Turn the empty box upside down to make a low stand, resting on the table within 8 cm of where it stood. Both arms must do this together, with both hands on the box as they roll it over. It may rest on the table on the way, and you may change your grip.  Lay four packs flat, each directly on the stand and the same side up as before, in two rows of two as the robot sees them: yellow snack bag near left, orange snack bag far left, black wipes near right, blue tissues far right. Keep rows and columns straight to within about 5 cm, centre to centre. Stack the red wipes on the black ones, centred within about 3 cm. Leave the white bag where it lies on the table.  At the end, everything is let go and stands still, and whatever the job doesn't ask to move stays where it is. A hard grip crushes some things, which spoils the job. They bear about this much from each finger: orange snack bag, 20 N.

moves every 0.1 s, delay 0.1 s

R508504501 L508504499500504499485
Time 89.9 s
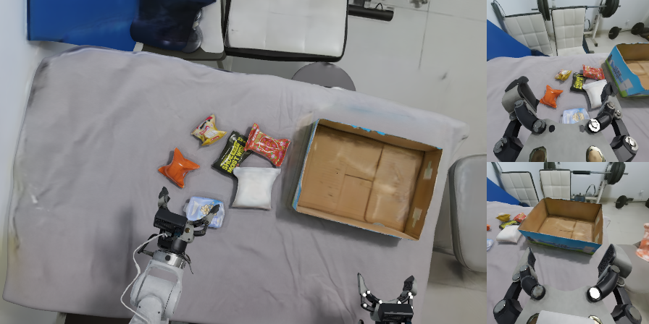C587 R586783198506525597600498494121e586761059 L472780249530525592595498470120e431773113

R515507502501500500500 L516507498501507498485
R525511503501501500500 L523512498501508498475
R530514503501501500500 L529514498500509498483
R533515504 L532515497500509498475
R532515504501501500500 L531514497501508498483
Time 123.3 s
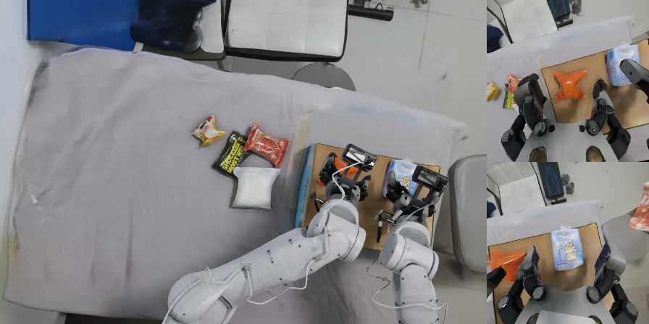C587 R605785253530568567592499460108e604767137 L565786263528576559590500456093e476742188

R513490471496493501500 L469502508501503500500
R514488470496493501500 L467501510
R515488469497494500500 L466501510501502499500
R514489469497493500500e528485473 L467501510501502498500
R513490469496493501500e530481472 L466502510501502499500
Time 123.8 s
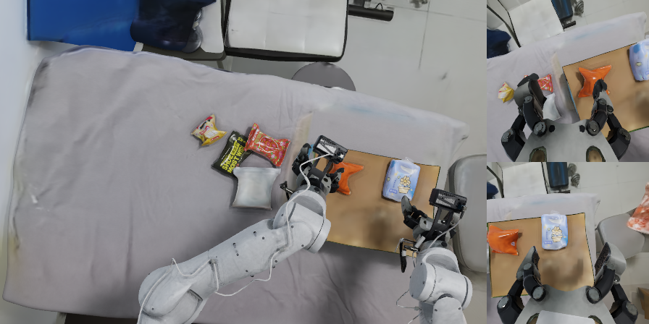C587 R611780238519573565596500472108e614764127 L548786268531574559588501453093e461746190

R516489469496493500500 L467501510501502499505
R515490469497493500500 L467500510501502499505
R515493468496493500500 L466501510501502499500
R514495467496493500500e524472466 L466501511501502499500
R515496467496494500500e525466464 L466503511501502499500e476508491
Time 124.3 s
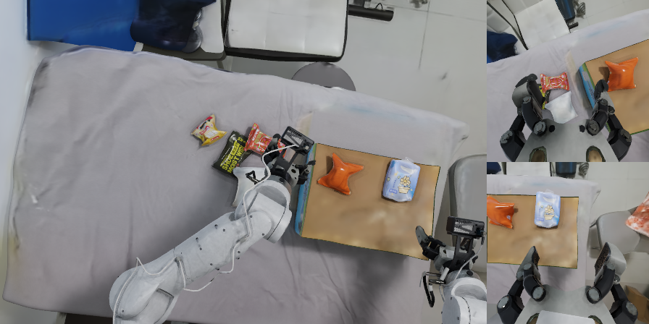C587 R617774222509578562599500486108e625755112 L531786274534573560586501449097e445748189

R517497466495494498500 L466505510501502499500e478508490
R515499467496493499500 L467509509501502499500
R515500467496493500500e506480467 L467510510
R515502466497497500500e501486466 L467512510501501499500
R516502466 L468514510501502498500
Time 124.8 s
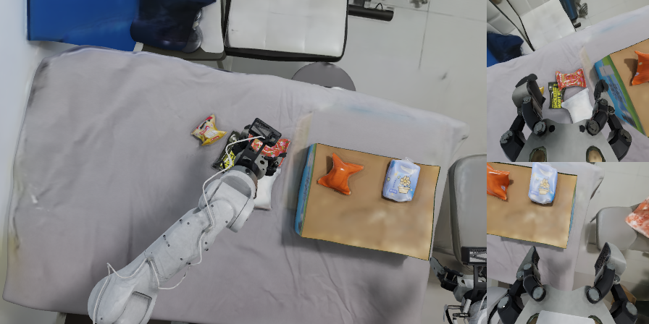C587 R624772206502582558600500497108e632744096 L514789279537571560584502446097e434751186

R507504478 L468519509501502499505
R503503493e501492490 L469521509501501500505
Re506485494 L470523508500501499500
R501502498 L471524508500502499500
R500502498 L470525508
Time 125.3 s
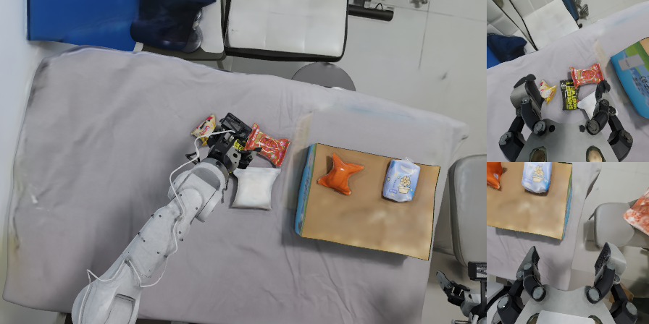C587 R627773199502582557600499498108e631741088 L500797284541568560582502442101e426751182

L470524508500501499500
Re505488497 L473522508501501499500
Re505486497 L476519506500501500500
L482516504
L489509503
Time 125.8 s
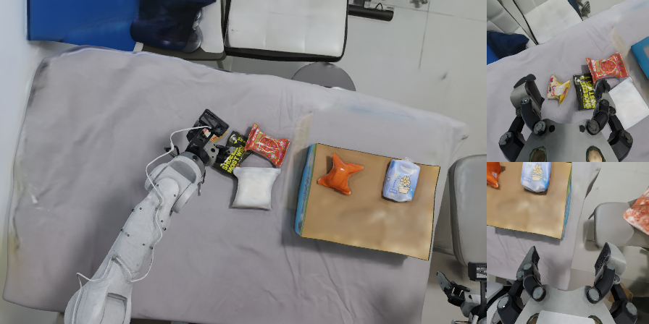C587 R627773199502582557600499498108e632739087 L487807288543567560580502440101e422751180

L491507503
L492507503
Re504490498 L491508503e502504497
Re504490498 L493506502e502504497
L495506501
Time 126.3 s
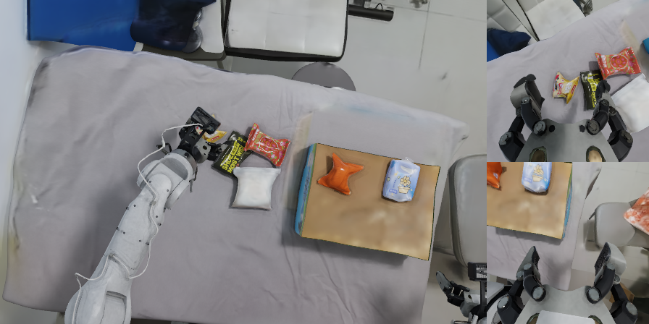C587 R627773199502582557600499498108e633737087 L482811290543567560580502440101e423752180

L495506501
L495506501
L495505501
L497503501
hold
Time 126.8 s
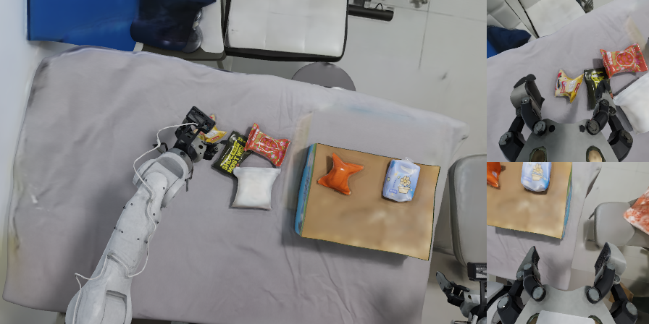C587 R627773199502582557600499498108e633736087 L480813290543568560580502440101e423752180

Re502494499
Re502495499
hold
hold
hold
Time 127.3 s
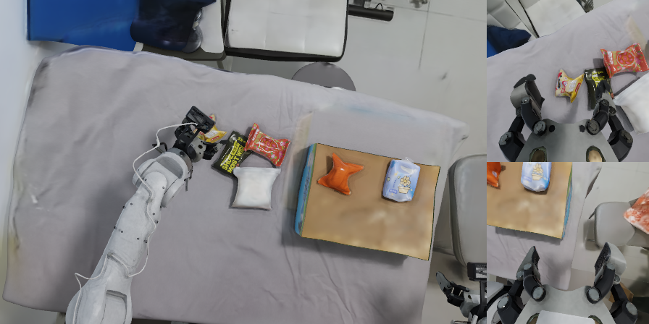C587 R627773199502582557600499498108e634735087 L479813290543568560580502440101e423752180

hold
L500514500501500499500
L499529501
L498540498
L498539498499499500500
L499529499
L499523498
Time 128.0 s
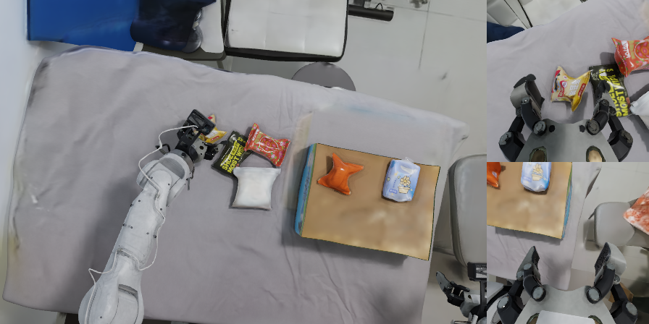C587 R627773199502582557600499498108e634735087 L479827291544566561580501440101e429754181

L499512500500500500460
L500504500500500500460
L499500500500500501460
L500501499500500501460
L500501499500500500460
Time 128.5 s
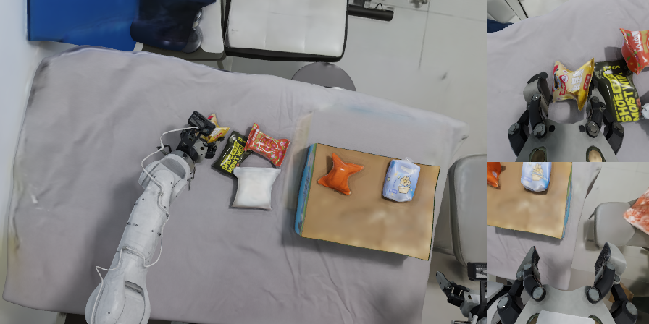C587 R627773199502582557600499498108e634735087 L479831291544566561580501441066e432754182

L499501499500500500460
L499501499500500500460
L499489500
L500477500
L501457501
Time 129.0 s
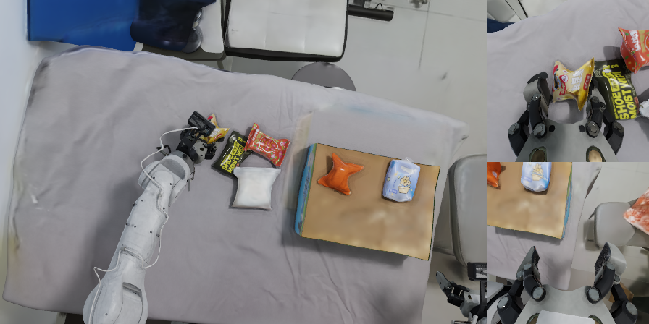C587 R627773199502582557600499498108e634735087 L479829290544566561580501440066e430754181

L501446501
L502463502
L502487502
hold
hold
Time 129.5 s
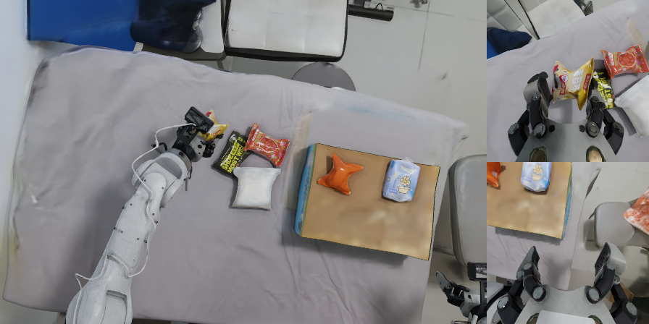C587 R627773199502582557600499498108e634735087 L479814291544566561580502440065e422753179

hold
L508491493499499500490
L516482487
L527468482501499500490
L530463479
L531466479501499499490
L526473482
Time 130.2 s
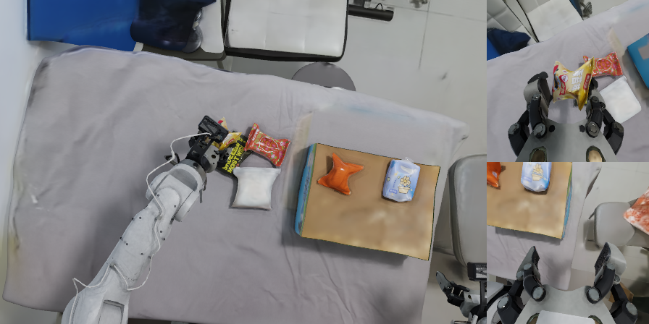C587 R627773199502582557600499498108e634735087 L489802283541567562582502443065e420754177

L525479482500499499490
L526480482501499500490
L529484480501499500490
L530487479
L530491478500499500490
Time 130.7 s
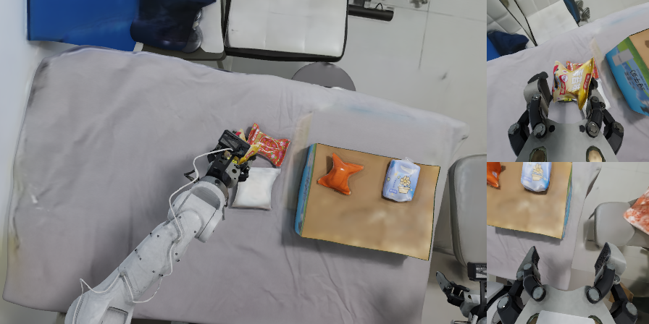C587 R627773199502582557600499498108e634735087 L502793274539567564584502446065e422755176

L530492478e516510498
L532495477500499499490e517511497
L531497478
L530499478500499500490
L530499478
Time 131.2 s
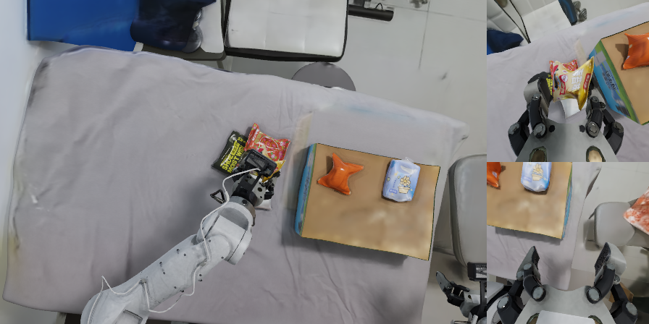C587 R627773199502582557600499498108e634735087 L516790263537567565586502449065e429759175

L532498477500499500490
L531498478
L532498478500499499490
L530499479
L531499478500499500490
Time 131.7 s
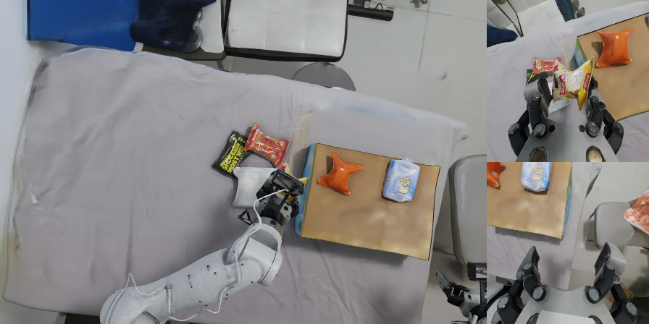C587 R627773199502582557600499498108e634735087 L531791252535567566588502452065e439762175

L530500478e527508494
L530500478500499500490e529509491
L529504477
L530504478499498500490
L529504478
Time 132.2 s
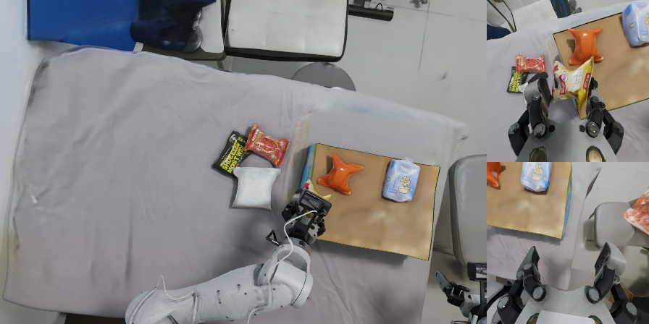C587 R627773199502582557600499498108e634735087 L546791241532567567589502455065e452765172

L530503479500499500490e531508482
L529503480500498500490e533510476
L524506480
L518505485
L509513493e511507481
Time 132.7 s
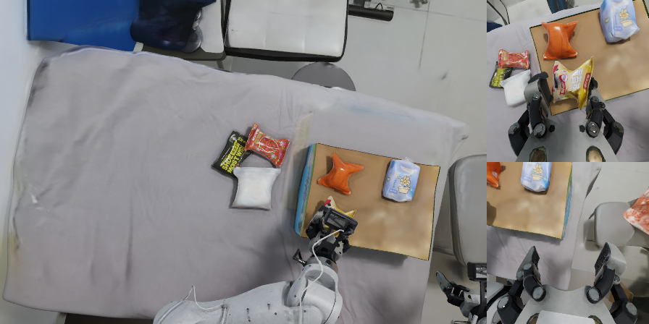C587 R627773199502582557600499498108e634735087 L559793231531567567590501457065e465767166

L503521497e506510477
L498522498
L498515500
L500505501500500500527
L500501500500500500527e503503491
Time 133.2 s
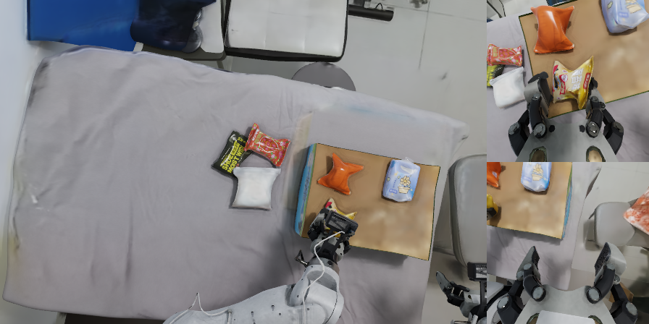C587 R627773199502582557600499498108e634735087 L560800230530567567591502458066e468770159

L501497500500500500522e504503491
L500497499499500499506
L500485501
L500475501
L501462503
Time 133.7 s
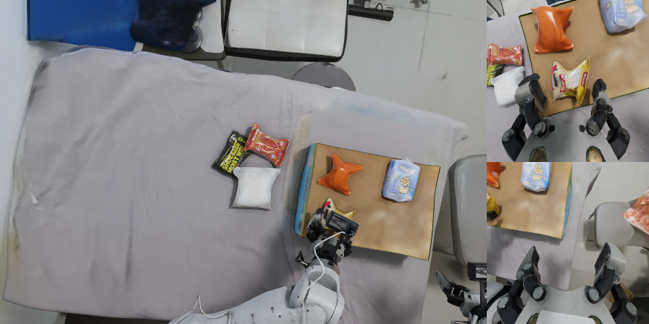C587 R627773199502582557600499498108e634735087 L560796230530568566590501457090e469770158

L501456502
L502470502e508497502
L502488502e505500496
hold
hold
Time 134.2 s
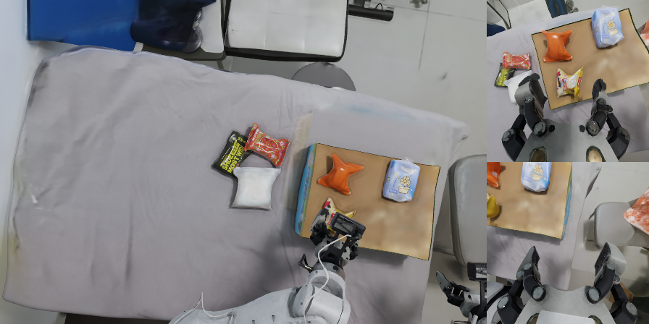C587 R627773199502582557600499498108e634735087 L561785230531567567590501457090e471768161

hold
L493500506499500501492
L486500511498501501492
L478499518498501501486
L474498522498501501490
L472498523498500501486
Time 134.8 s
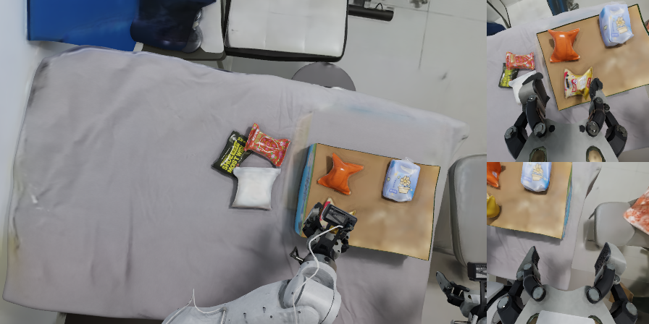C587 R627773199502582557600499498108e634735087 L555785234531570564590501455078e468768163

L472498523498500502490
L472498523497501502486
L472497524497501501490
L472497524498500501486
L472498523498500501490
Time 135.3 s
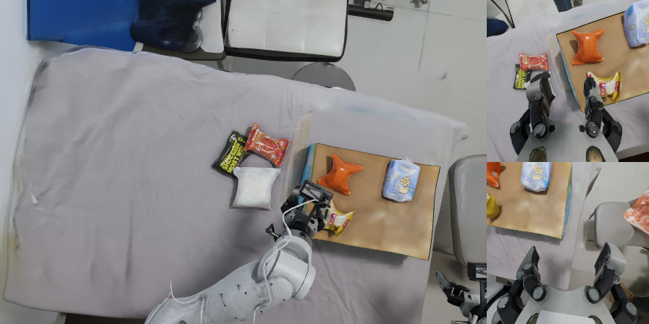C587 R627773199502582557600499498108e634735087 L540785246530575559589501453055e460767168

L472500523498501501486
L471502524498500502490
L472505523498500502486
L473507522497501502490
L473511522497500502486e483493511
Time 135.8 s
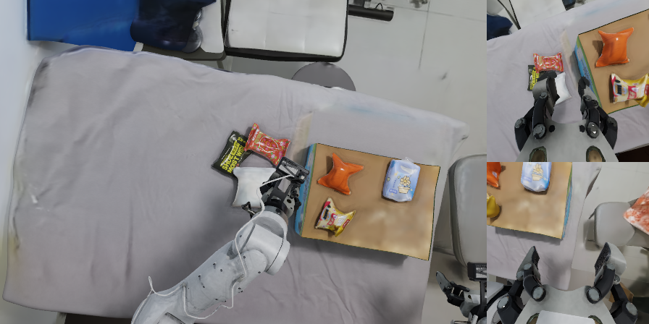C587 R627773199502582557600499498108e634735087 L528787256530578555587501451035e453765172

L474513522498500501490e482493510
L475516520498501502486
L476519519497501502490
L478521518497500502488
L478523517497500502492
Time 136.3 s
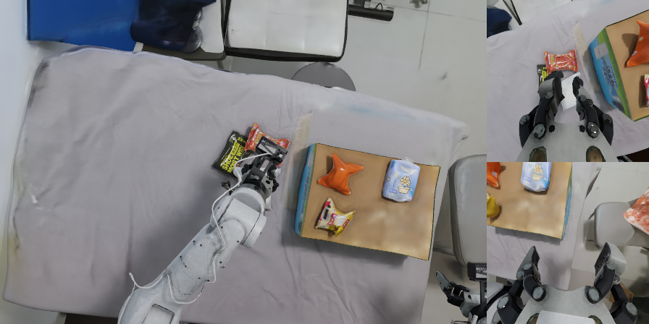C587 R627773199502582557600499498108e634735087 L516796265529581550586500450014e447763175

L480525515497501502500
L480525515498500502500
L480525515497500502500
L480525515497501502500e495492509
L481522515498500501500e496492509
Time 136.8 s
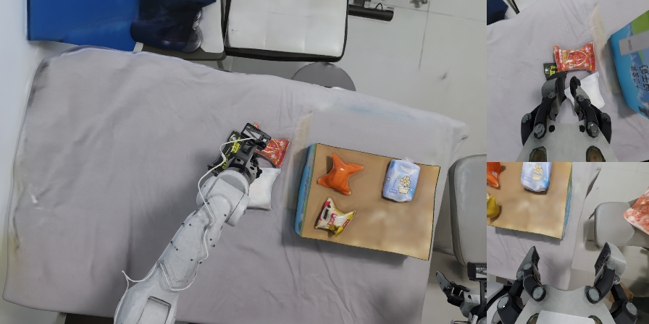C587 R627773199502582557600499498108e634735087 L506810273528585545585500448007e445761178

L484519512498500502500
L488515509
L493507506499501501500
L495506504
L495506505
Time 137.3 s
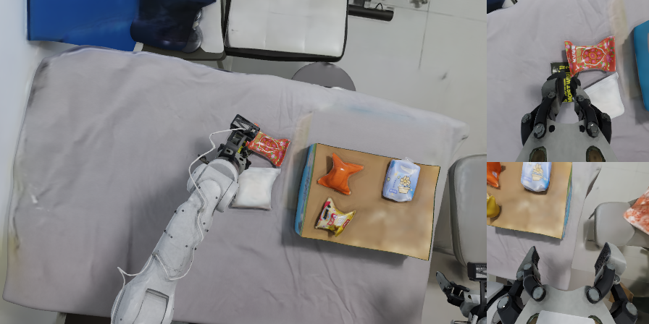C587 R627773199502582557600499498109e634735087 L500817277526586543585501447007e445759180

L494508505
L495506504
L496505504
L496504504
L496504504
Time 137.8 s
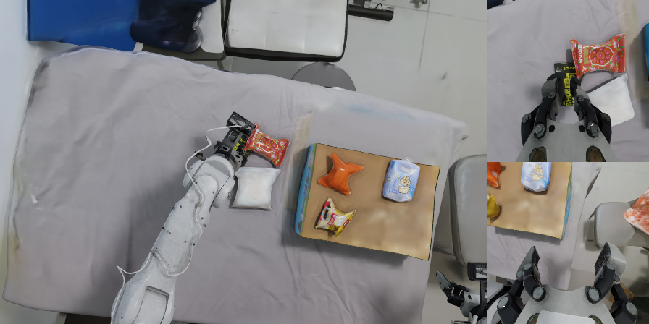C587 R627773199502582557600499498109e634735087 L498820279526586543585501447007e445758181

L497504504
L498502502
hold
hold
hold
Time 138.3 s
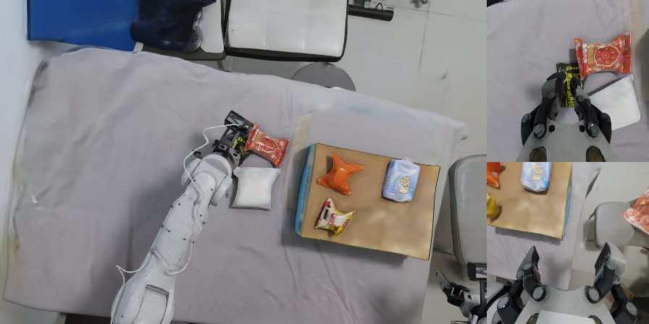C587 R627773199502582557600499498109e634735087 L497822280526586543585501447007e445757182

hold
L501509500
L502519500499500499500
L500523498
L499520499
L499514500
L499510500
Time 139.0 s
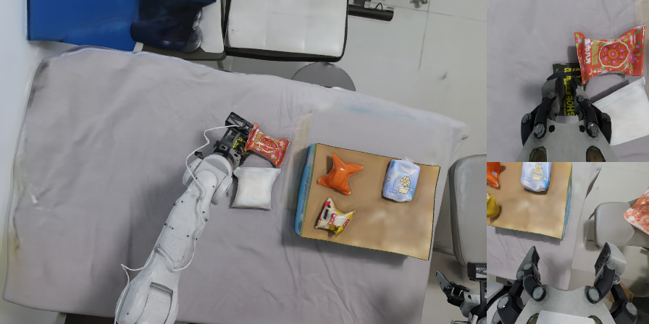C587 R627773199502582557600499498109e634735087 L497830280527586542585499447007e447758182

L494506497
L488504494
L480504491
L475503490
L473504489
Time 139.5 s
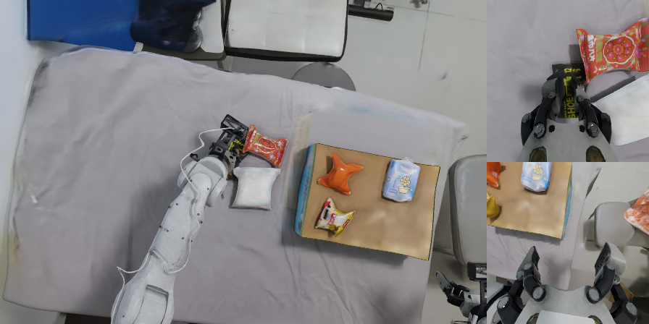C587 R627773199502582557600499498109e634735087 L493831278528586543585499447007e444759180

L473504489
L473504489
L473504489
L477504490
L481504492
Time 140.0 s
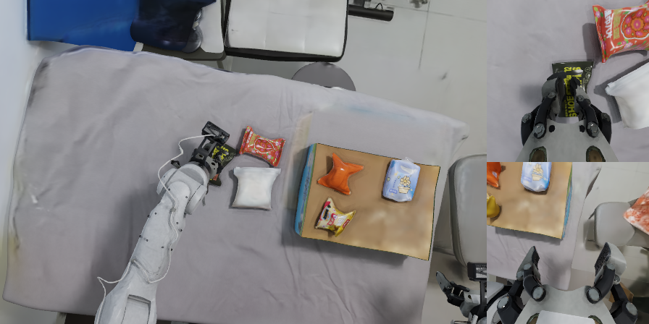C587 R627773199502582557600499498109e634735087 L480830273528586543585499447006e433762174

L488495494500499501509
L492487496499499501509
L497485492501500500540
L498488489503500500540
L499495485502500501540
